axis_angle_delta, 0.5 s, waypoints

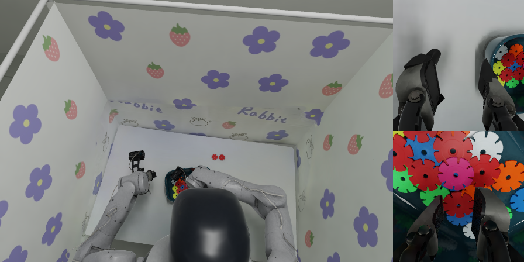R 379 37 25, 8 12 -99, 83 -56 0, 30. L 401 251 160, 45 -3 -89, 18 -98 12, 37. Camera 60 16 1337, 44 1 -90, 5 -100 1

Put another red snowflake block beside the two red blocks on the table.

right position: 1.0 -0.5 7.9; rotation: 0.51 -0.81 -0.27 0.6; gripper: 2.6
left position: 0.0 0.0 0.0; gripper: 3.8
